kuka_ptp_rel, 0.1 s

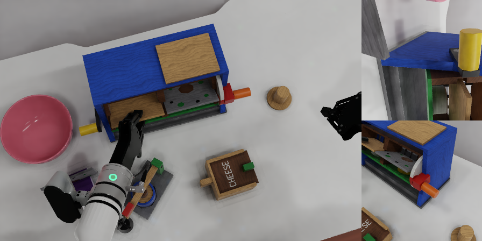R joints 22 42 21 104 21 7 -129, 340 -268 173, 51 43 -74, 65 -76 0, 0. L joints -34 -93 -16 -84 47 34 -40, 446 67 122, 76 -45 -48, 53 -2 85, 20. Camera 179 64 947, 28 -9 -96, -30 -95 0

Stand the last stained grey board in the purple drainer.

L: PTP_REL {A1 0.58, A2 1.12, A3 0.31, A4 -2.18, A5 -0.38, A6 0.92, A7 0.62}
L: GRIP(20.5)
